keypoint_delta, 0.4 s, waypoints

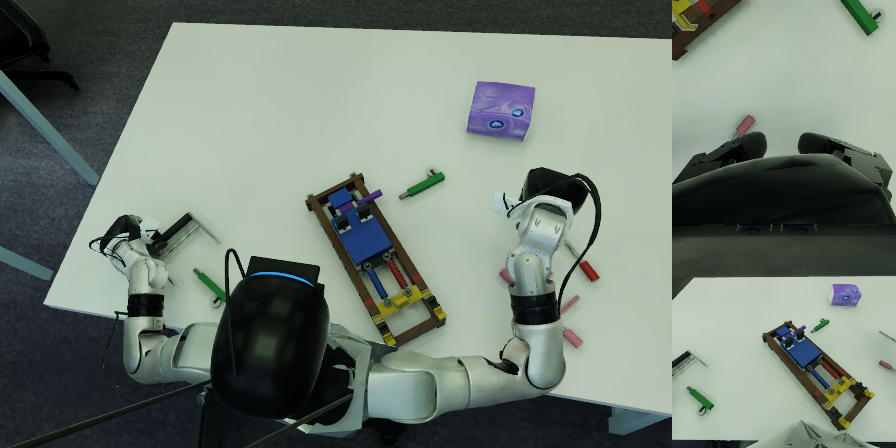R 205 756 381, -27 96 9, 23 -3 97, 25, tips -29 70 128, -28 102 123, -56 44 53. L -493 884 437, 41 87 28, -58 2 81, 17, tips 22 71 121, 27 99 123, 53 40 49. Camera 902, -12 88 45, 99 14 0

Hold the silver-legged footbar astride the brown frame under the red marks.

R471450472572503598588449601t500498500i500501500m500500500 L578425537462492530435507556t500500500i500500500
